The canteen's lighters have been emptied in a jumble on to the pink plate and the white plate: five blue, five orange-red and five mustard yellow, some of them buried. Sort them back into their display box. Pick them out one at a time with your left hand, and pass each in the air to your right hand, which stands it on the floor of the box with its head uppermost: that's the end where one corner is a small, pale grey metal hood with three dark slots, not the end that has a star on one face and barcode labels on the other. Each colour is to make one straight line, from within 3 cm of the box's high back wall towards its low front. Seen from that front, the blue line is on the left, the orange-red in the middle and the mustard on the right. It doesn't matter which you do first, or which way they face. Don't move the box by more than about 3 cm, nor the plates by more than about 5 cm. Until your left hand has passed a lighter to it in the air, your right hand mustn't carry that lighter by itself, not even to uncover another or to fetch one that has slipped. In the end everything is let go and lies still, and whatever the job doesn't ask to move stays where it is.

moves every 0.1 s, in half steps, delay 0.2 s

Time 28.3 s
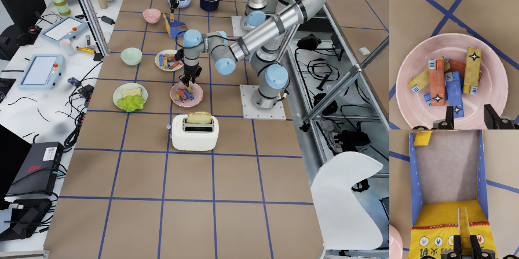C560 R471710599475596485532493406012 L505722449500600507578496562038

R492502517 L508504483494494500500
R492502515506498500490 L506504484496496499500
R492500515 L508504485
R494500513 L506504487496496499500
R495500512 L505504488
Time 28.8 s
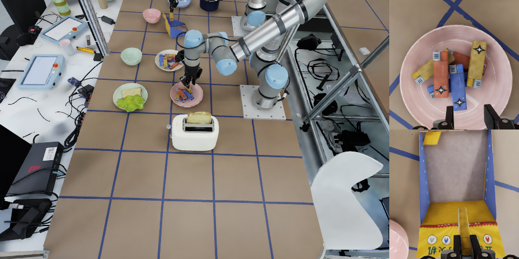C560 R469710602475596487533496406012 L506722447500600504577498564038

R495502512503498500490 L507504490
R496502510 L505504491
R495502509 L505504491497496500500
R495502509504498498490 L505504491
R495502509 L505504491
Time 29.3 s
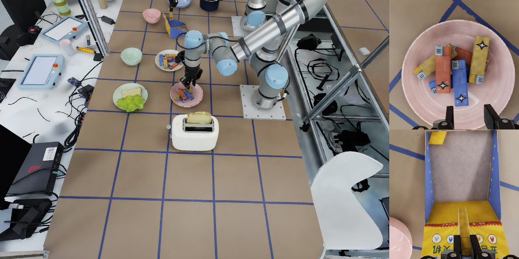C560 R469710603475596488534497406012 L506722445500600503576498565038

R495502509 L504504490
R495502509 L504504490497498500500
R495500509503500500490 L504504490
R496500510 L505504491496498499500
R496500510504500501490 L505502491
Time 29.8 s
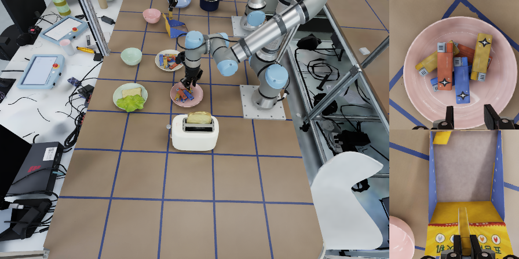C560 R468710604476596489534498406012 L507722444499600502575499566038

R496502510 L505502491
R496502507 L504502496
R496502504 L503502497
L504504498
L504504498
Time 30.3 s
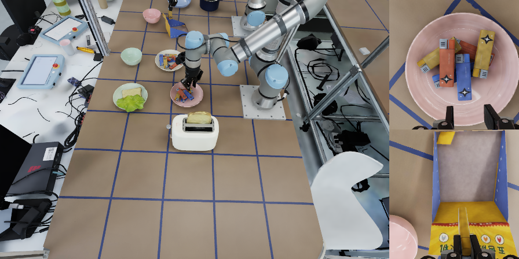C560 R468710605476597491534500406012 L507722443500600500575500567038

L503504500
hold
hold
hold
hold
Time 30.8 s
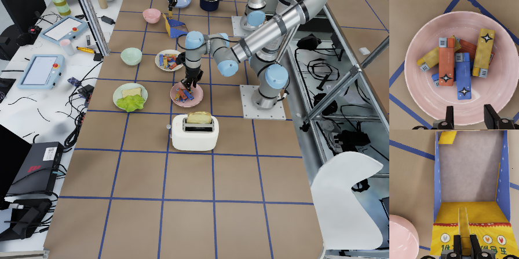C560 R467710605476597491534500406012 L507723443500600500574500567038

R500508500 L501508499500498500500
R499516501 L501516499
R496526504 L504526498500498503500
R497536506 L504534498
R496542507 L506540497
R496544510 L504542498502500504500
R496546510 L504544498
R496546510 L504544498502500504500
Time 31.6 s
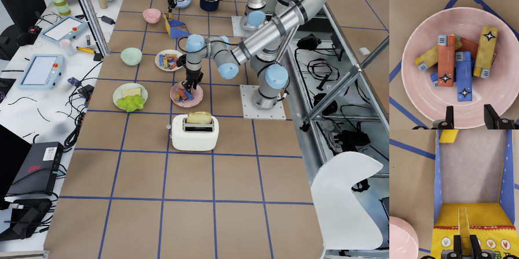C560 R466715606475597491535500406012 L508728442499600500574501568038

R496546507 L503544500
R497546506 L503544500502498504500
R499546504 L500544500
R500546503 L500544500
R501546501 L499544501
